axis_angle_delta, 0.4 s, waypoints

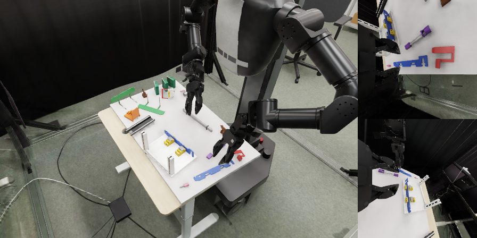R 247 -32 162, 56 66 -50, 33 -73 -60, 41. L 273 204 58, 48 -7 -88, 19 98 2, 46. Camera 788 645 964, -40 -59 -70, -83 56 0

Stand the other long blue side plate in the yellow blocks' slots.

right position: 0.0 0.0 0.0; gripper: 4.1
left position: -1.2 2.4 -2.4; rotation: -0.26 -0.23 0.94 5.2; gripper: 4.7
